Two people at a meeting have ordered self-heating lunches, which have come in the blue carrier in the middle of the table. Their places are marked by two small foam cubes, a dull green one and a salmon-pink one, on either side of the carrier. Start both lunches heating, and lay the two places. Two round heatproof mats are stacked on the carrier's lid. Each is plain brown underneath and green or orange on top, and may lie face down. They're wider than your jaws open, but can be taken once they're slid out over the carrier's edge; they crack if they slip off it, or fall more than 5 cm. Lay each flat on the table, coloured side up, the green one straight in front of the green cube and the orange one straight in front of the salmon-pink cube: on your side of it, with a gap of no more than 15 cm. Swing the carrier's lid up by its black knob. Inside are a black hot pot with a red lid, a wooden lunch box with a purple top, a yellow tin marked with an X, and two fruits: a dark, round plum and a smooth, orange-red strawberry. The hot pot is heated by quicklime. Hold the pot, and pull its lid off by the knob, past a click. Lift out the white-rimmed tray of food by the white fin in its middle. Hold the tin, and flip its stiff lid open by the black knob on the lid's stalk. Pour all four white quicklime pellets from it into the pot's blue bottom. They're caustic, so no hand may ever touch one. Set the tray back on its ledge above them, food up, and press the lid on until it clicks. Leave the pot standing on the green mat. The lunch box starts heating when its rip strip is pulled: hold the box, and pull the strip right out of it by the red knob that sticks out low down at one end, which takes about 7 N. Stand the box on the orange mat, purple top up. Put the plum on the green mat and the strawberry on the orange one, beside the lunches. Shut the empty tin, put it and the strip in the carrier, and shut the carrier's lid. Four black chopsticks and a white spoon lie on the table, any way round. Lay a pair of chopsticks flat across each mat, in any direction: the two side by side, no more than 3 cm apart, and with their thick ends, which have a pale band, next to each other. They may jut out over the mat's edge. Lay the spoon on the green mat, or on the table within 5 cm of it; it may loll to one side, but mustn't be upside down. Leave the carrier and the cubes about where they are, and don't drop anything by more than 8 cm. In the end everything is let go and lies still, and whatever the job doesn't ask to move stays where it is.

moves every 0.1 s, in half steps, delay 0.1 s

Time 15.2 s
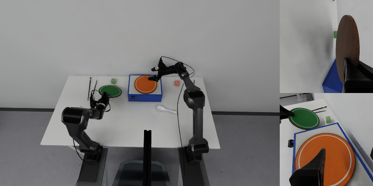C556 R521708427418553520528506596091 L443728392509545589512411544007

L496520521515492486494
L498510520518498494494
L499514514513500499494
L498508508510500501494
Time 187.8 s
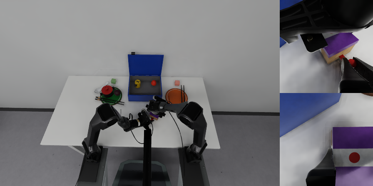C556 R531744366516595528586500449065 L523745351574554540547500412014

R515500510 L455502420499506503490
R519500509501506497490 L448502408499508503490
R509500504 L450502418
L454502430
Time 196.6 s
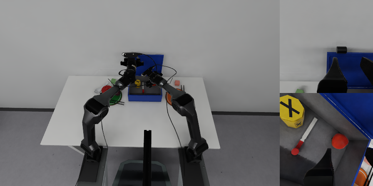C556 R529727424509586551578462550059 L491671434502525597600501497050

R504566539 L497514569
R508552537 L500508560
R508542537 L502504550
R506524526 L502498531
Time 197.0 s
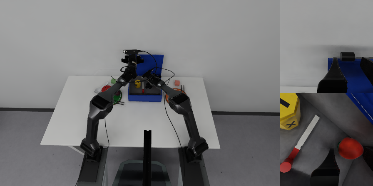C556 R529738429510586550578462550059 L490675445501526596600502499050

R506510518 L502494515
R504500511 L501492506
R503498510 L501490506
R503498510 L503490505
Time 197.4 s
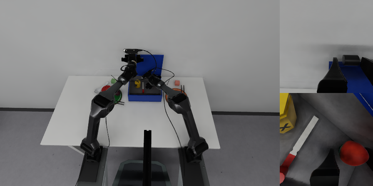C556 R530740430509586550578462550059 L490675446501527596600502499050

R505498509 L502490503
R504500507 L501492502
R502500503 L501494502
L498496501
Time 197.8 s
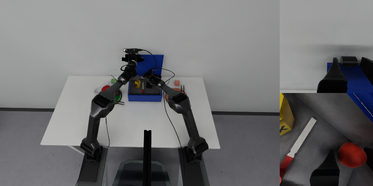C556 R530739431509586551578462550059 L491675446503526596600501497050

hold
hold
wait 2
R499502498500500500469
R500502500500500500469
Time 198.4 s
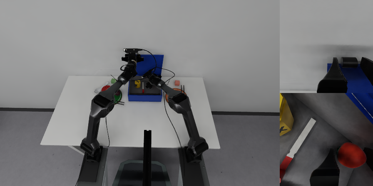C556 R530739431509585551578462550046 L490674447503526597600501497050

R502502499500500500482
R501502497500500500486
R501502497500500500487
R501502497500500500487
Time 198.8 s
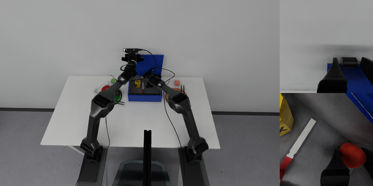C556 R530739432509585552578462550042 L490674447503526597600501497050

R501468497
R502436496
R502402496
R499374498
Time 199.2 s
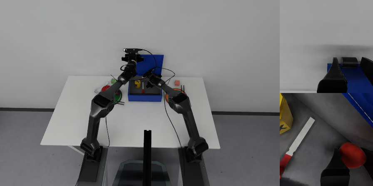C556 R531735431510586551577461550042 L490674447503526597600501497050

R523378489500510504490
R550392475499516503490
R593428462499530503490
R624458455498542504490
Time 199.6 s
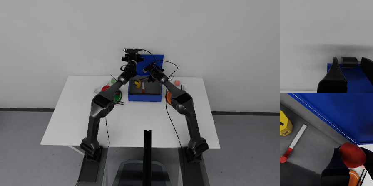C556 R536717429512585551581462545042 L490675447503526597600501497050

R638502451499550503490
R640532455501552502490
R625560459503550501490
R613576464504546502490
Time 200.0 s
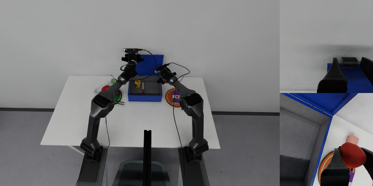C556 R559722420526586543590462522042 L490674447503526597600501497050

R591582472504538502490
R573580478506532503490
R542566492505520501490
R518562499505510501490
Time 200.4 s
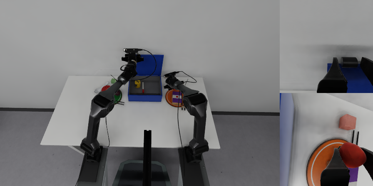C556 R573735415534586539592462503042 L490674447503526597600501497050

R504550502
R501540502
R502522503
R502510503
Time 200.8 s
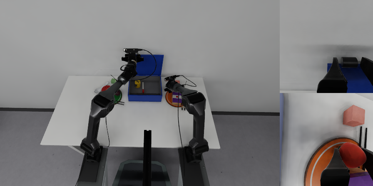C556 R573742415534585540593462502042 L490674447503526597600501497050

R501504502
hold
hold
hold
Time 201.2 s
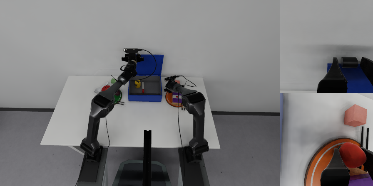C556 R573743415534585540593462502042 L490674447503526597600501497050

R503502501499502498514 L500500500500498500460
R503502501497502499514 L500500500500498500460
R502502499497500499510 L500500500500498500464
L500500500500500500475
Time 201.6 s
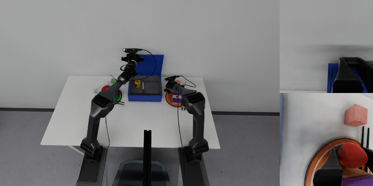C556 R573743416534585540592462502054 L490674447502526597600501497026

L498498501500500500475
L498500501500500500475
R488468488 L500500468494500501490
R478440474 L498498434488500500490
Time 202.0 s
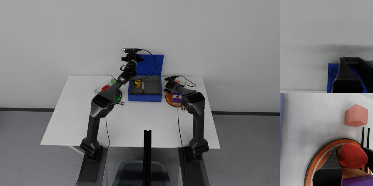C556 R573743415534585539592462502054 L490674446502526596600501497026

R481420439497498506500 L498506402481500499490
R482414411494494513500 L498514385478500499490
R497430376491490524500 L497528381477500500490
R509444353489488529500 L497538381477500500490
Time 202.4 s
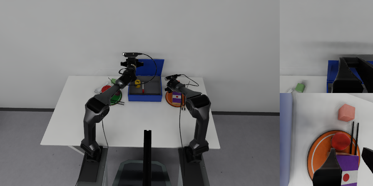C556 R572730404529588538595468504054 L490676429502537593600501497026

R513450344497486534500 L498552385477500500490
R518450348505488536500 L498562390477500500490
R518450360516490535500 L498574397477500500490
R514452369524494532500 L499582403477500500490
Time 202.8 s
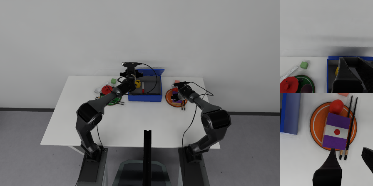C556 R575721378509592538599486510054 L489685410502548588600501497026

R511460392529496525500 L498592413477500500490
R508466414528498521500 L499600419475500501490
R505476441527500514500 L499608431475500501490
R503482457522500510500 L500614437475500501490
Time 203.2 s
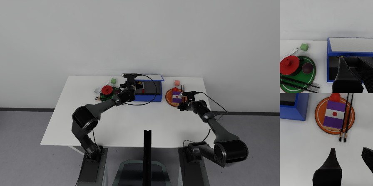C556 R578715361498586551600497509054 L489700397502559581600501497026

R500488477516500507500 L502618452477500500490
R499494491509500504500 L502620464477500500490
R499496498505500501500 L501602478481500499490
L503588489484500500490
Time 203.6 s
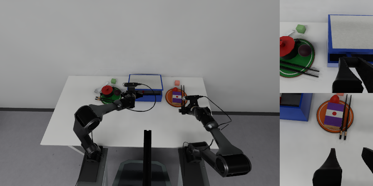C556 R578713359496584555600499509054 L489718390502569572600501497026

L502572496488500500490
L503564501488500500490
L504542502493502500490
L504520502
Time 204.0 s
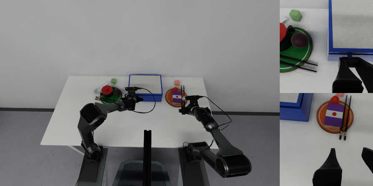C556 R578713358496583556600499509054 L489728389501574567600501497026

L502506503
L502502503
L502502503
L502502503
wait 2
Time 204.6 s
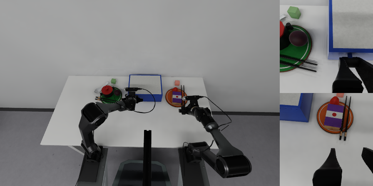C556 R578713359496583556600499509054 L489728389501574567600501497026

hold
hold
L500502500500500500523
L500502500500500500523
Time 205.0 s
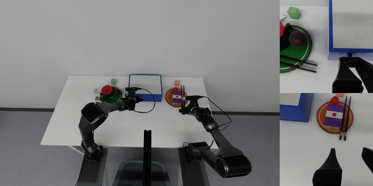C556 R578713359496583556600499509054 L489728389502574567600501497028

L502502499500500500519
L501502497
L500502496
hold
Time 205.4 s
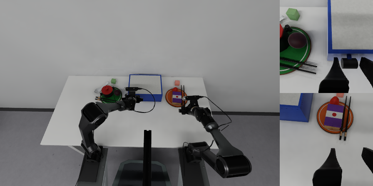C556 R578713359496583556600499509054 L489728389503574568600500496047

hold
L496470481
L496438465
L476432447491510505500
L455444436482520508500
L431476429476532510500
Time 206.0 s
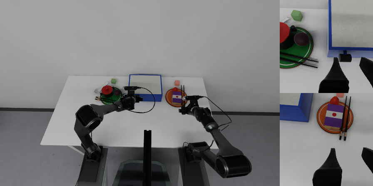C556 R578713359496583556600499509054 L487719383505576565600500493047

L414502428473540509500
L410514430480542505500
L418512435488542500500
L430508444500536496500
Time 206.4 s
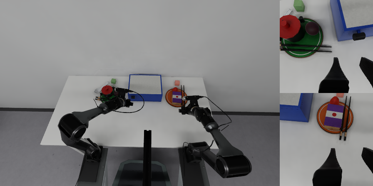C556 R578713359496583556600499509054 L471720372513585552597501475047

L438506450507530496500
L453502463510522497500
L462500471512516497500
L479498484511510498500
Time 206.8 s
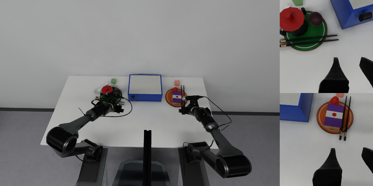C556 R578713359496583556600499509054 L462721364521583551593500462047

L491498493508506498500
hold
hold
hold
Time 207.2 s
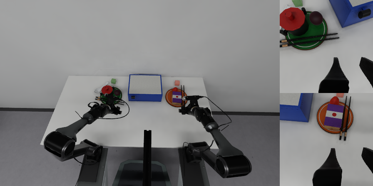C556 R578713359496583556600499509054 L461721363523582552592500460047

hold
hold
hold
hold
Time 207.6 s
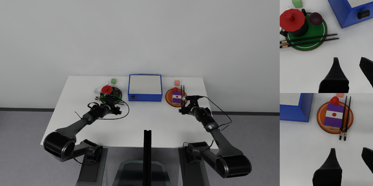C556 R578713359496583556600499509054 L461721363523581553592500460047

hold
hold
hold
hold
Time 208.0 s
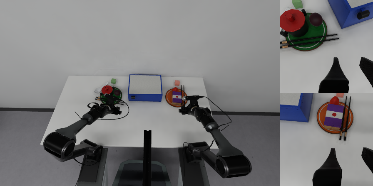C556 R578713359496583556600499509054 L461720363523581553592500460047

hold
hold
hold
hold
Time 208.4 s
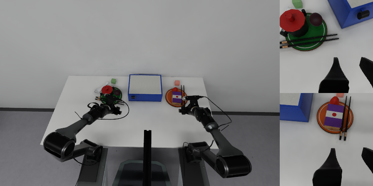C556 R578713359496583556600499509054 L461720363523581553592500460047

hold
hold
hold
hold
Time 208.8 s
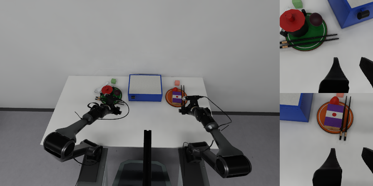C556 R578713359496583556600499509054 L461720363523581553592500460047

done
